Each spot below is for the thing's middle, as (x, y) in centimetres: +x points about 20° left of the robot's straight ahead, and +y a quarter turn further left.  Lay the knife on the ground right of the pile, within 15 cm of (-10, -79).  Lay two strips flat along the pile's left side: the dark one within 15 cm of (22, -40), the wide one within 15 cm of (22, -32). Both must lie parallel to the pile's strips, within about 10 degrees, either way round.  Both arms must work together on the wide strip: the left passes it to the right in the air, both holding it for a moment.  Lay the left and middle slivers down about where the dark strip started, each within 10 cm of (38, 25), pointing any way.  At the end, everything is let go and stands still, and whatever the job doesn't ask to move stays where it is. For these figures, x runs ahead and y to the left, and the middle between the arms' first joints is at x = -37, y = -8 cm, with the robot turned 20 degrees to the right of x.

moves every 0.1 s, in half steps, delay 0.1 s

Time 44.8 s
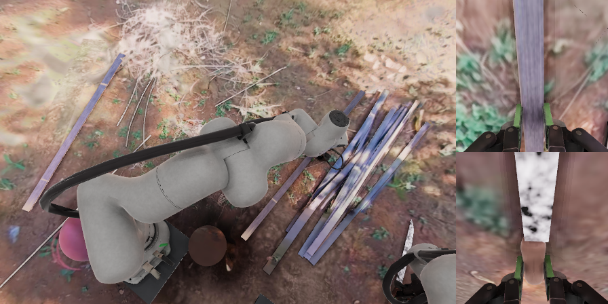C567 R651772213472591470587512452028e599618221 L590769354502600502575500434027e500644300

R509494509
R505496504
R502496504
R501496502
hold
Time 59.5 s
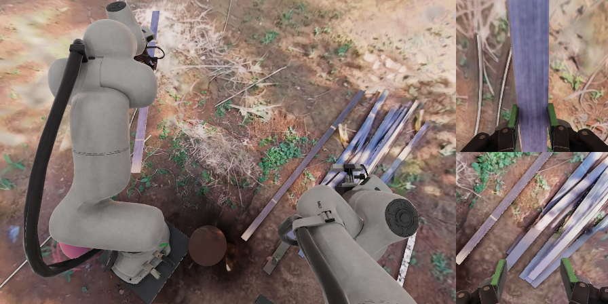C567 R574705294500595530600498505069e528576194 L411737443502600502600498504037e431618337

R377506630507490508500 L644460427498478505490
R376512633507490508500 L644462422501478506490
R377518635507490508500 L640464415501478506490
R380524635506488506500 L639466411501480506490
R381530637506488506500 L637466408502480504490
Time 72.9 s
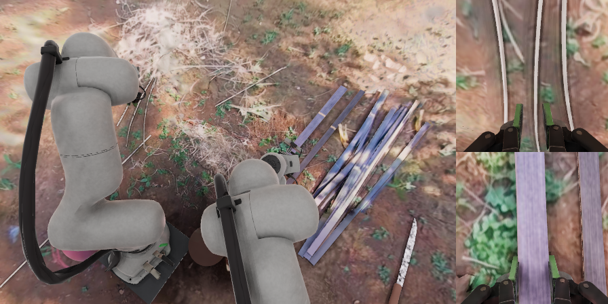C567 R557770344529590534576500435045e512628264 L383761418497600504598504481025e418618336

R497500495498500501512 L503550501500506500500
R497482495 L500548504
R495466496 L498544508
R496430493 L496534509
R495402487 L494526510
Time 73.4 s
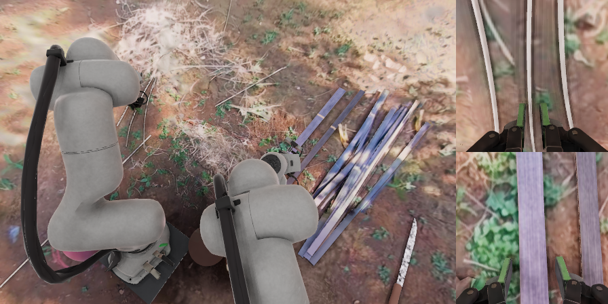C567 R558767346530589535576500435057e511625262 L384769417498600502598502478021e417623338

R503372464495500503500 L494518510
R511354444494500506500 L496512509
R528356417490500507500 L496510509
R540366394489498508500 L496510509
R556386372489496508500 L495508507
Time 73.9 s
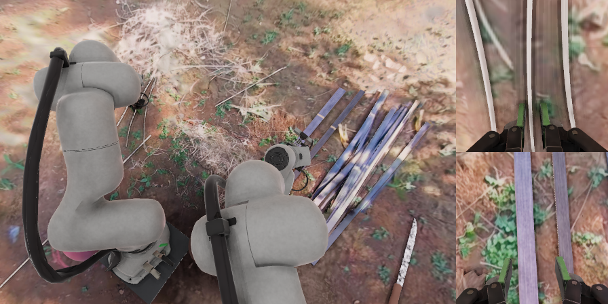C567 R564743342533587536574500433057e511610252 L384771417498600502598503478021e417625339

R561404360489496508500 L497506506
R564420354491494509500 L497502506504500503478
R565426356493492508500 L497502506504500503478
R564428361495490507500 L497502506504500503483
R564428366495490507500 L497502504504500503494
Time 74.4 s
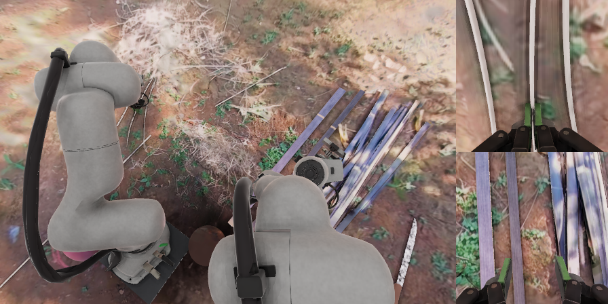C567 R582727320534588533572498431057e520592238 L384772417498600502598503478003e416625340

R555432379498488508500 L496484505
R540440392499488510500 L497466506
R520458414499488510500 L501438506
R504472432498488513500 L505412502504502503497
R486492457498488513500 L541394500501504502497
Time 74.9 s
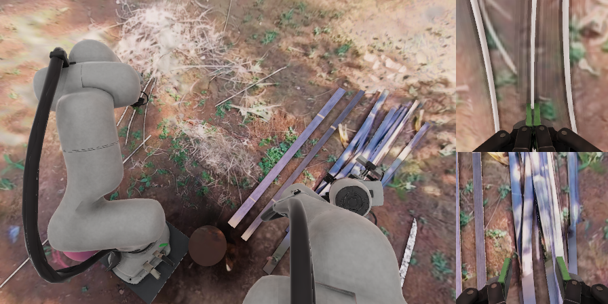C567 R597715301535588533572497431057e528582223 L384767420498600505598503478003e418623338

R477502478497490511500 L575384496498506501497
R475508491499490510500 L618402495494506501497
R480508497498492508500 L645422495495504503497
R483506498497492506500 L655450496494502506497
R486506499497492506500 L656470498494502506497
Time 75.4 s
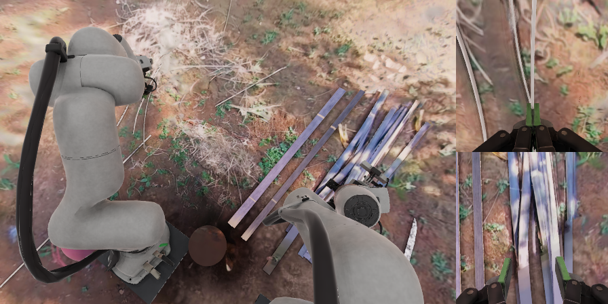C567 R596715299532589533573499432057e530580218 L405752426502600505596500473003e425615335

R486506499498492505500 L652480500495500507497
R488506499498492505500 L646482505497500506497
R488506499498492505500 L644492513497500506497
R488504499498492505500 L642502519
R488504499498492505500 L625536521498500505497
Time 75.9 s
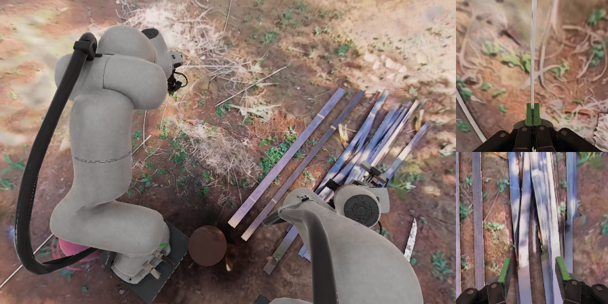C567 R596715299532589533574499432057e530580218 L437750428502600502596498471003e438615334

R488504499498494505500 L608570523498502505497
R488504499498494505500 L567590518
R488506499498494505500 L534598516
R488506499498492505500 L507582517501498506497
R488506499498492505500 L497564520503498505497
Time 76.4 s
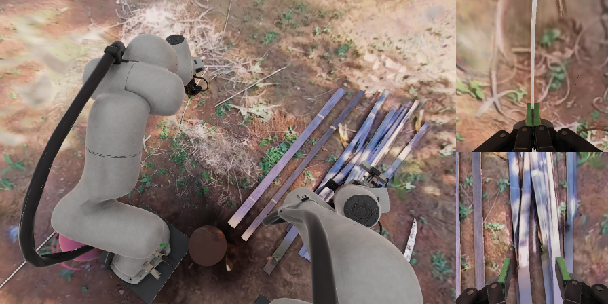C567 R596715299532589533573499432057e530580218 L452764428503600499595497468003e444624338

R488506499498492505500 L496548518505498504497
R488506499498492505500 L498538517506498503497
R488504499498492505500 L499526514506498503497
R489504501498494505500 L499516514506498503497
R492502502498496505500 L498506513505498504497
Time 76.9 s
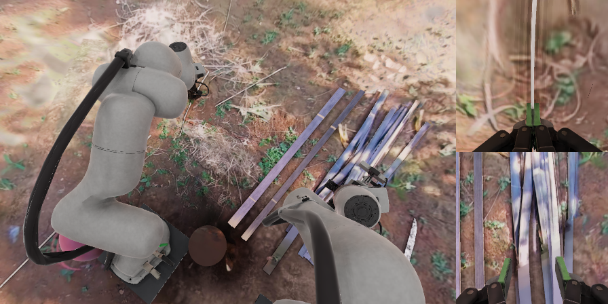C567 R595715298531589533575499434057e530580217 L452771429502600499595498468003e445630340

R496502500 L499502512505498504497
L499500510505498504497
L498502508505496504497
L497502506505496504497
L497502506505496504497
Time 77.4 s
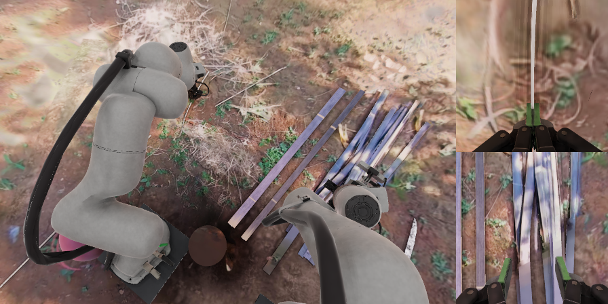C567 R594715298530590533575499434057e531580217 L452771430502600499595498468003e445631340

L497502506505498504497
L497502506505498504497
R498498505 L497502506505498504497
R498498505 L497502506505498504497
R500498504 L497502506505498504497
